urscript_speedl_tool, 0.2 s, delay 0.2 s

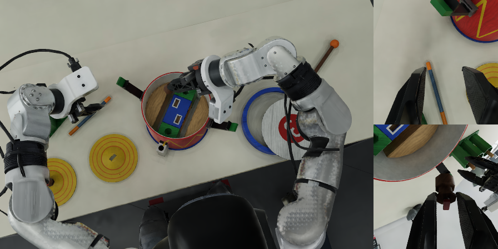R -22 734 248, -73 69 5, -57 -55 -61, 18. L -195 808 237, 50 82 28, 47 1 -88, 37. Camera 932, 0 98 22, 100 0 0

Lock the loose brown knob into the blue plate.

speedl(in_tool([-0.031, 0.019, -0.013, -0.56, -0.31, 0.28]), a=5) # right
rq_move(255) # right
speedl(in_tool([0.115, 0.010, -0.011, -0.01, 0.62, 0.31]), a=5) # left
rq_move(136) # left
